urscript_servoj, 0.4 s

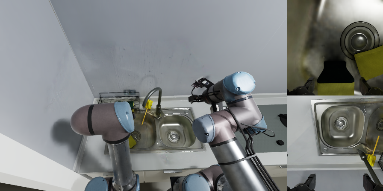R joints -73 -53 -112 -78 82 17, 368 -306 417, 48 -1 -88, 3 100 0, 88. L joints -86 -116 -126 -30 97 259, 470 176 -64, -4 13 -99, -96 -27 0, 85. Camera -62 7 957, 67 -1 -75, -2 -100 -1
servoj([-1.2720, -0.9280, -1.9509, -1.3660, 1.4289, 0.3021]) # right
rq_move(0) # right
servoj([-1.4942, -2.0232, -2.1948, -0.5262, 1.6972, 4.5233]) # left
rq_move(8) # left

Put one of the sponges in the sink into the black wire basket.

servoj([-1.4915, -2.0320, -2.1948, -0.5174, 1.6973, 4.5248]) # left
rq_move(165) # left
